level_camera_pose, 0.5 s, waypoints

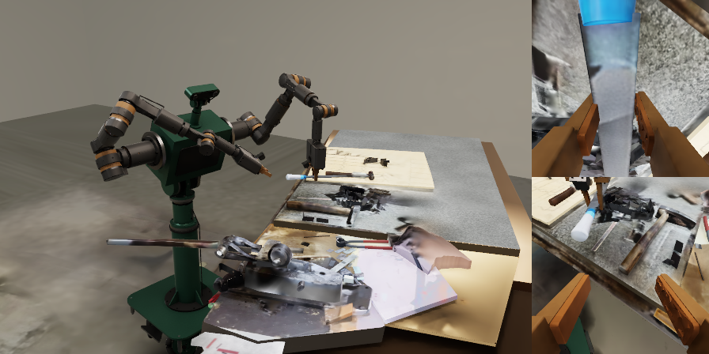R 3 614 1736, 78 59 22, 27 1 -96, 45. L 208 679 1861, 0 100 0, -19 0 98, 22. Base. Camera 774, 0 34 94, 100 0 0
R501653684578559522527501404045 L552670715500600500481500598022 B500500500

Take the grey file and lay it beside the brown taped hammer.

R497652681578559522527501404046 L568670746499600500498500600000
